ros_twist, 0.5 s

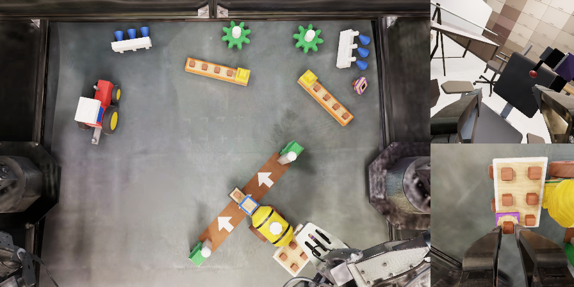R -129 -218 106, 0 1 -100, 69 72 1, 13. L -336 265 205, -85 -51 15, -37 78 51, 64. Camera -6 -8 861, 12 1 -99, 0 -100 -1

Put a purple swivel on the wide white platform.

right_twist: {linear: {x: -0.009, y: 0.008, z: 0.017}, angular: {x: 0.04, y: 0.03, z: 0.01}}
right_gripper: {position: 0.028}
left_twist: {linear: {x: 0.000, y: 0.000, z: 0.000}, angular: {x: 0.00, y: 0.00, z: 0.00}}
left_gripper: {position: 0.065}
